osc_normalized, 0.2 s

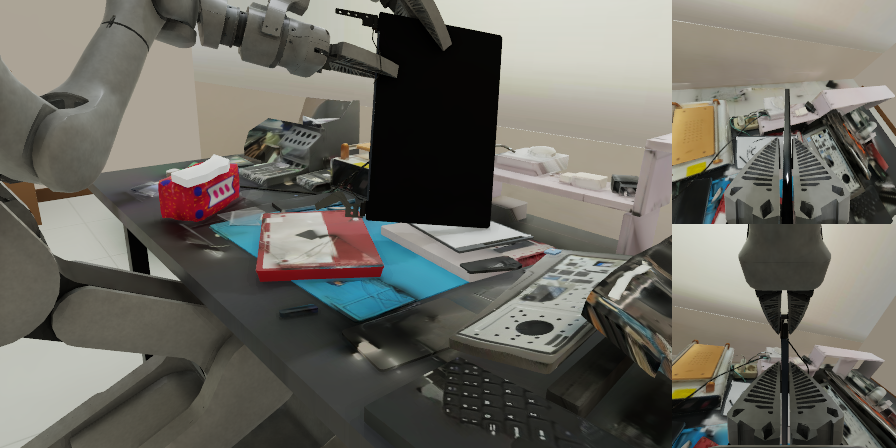R 615 -68 292, 91 -32 -27, -24 -92 30, 12. L 714 -80 334, 48 -39 -79, -24 -92 30, 22. Camera 36 -763 356, 53 77 -34, 82 -57 0

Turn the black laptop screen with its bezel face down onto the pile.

[0.001, 0.000, 0.009, 0.010, -0.006, 0.002, 1.00, 0.000, -0.002, 0.002, -0.004, -0.001, 0.003, 0.75]
